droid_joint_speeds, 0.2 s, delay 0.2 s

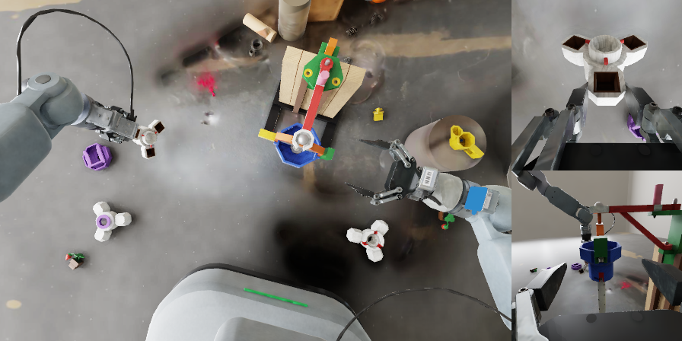R joints -51 44 -8 76 50 29 -69, 386 -84 348, 11 99 2, 99 -11 4, 92. L joints 31 -22 33 -71 10 -4 56, 364 506 120, 0 -6 -100, -100 7 0, 40. Camera 289 69 967, 5 7 -100, 23 -97 -5

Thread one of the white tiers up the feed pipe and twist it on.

[0.07, 0.40, -0.06, -0.24, 0.02, 0.14, -0.02, 0.00, 0.13, 0.12, -0.05, -0.14, -0.32, -0.19, -0.17, 1.00]
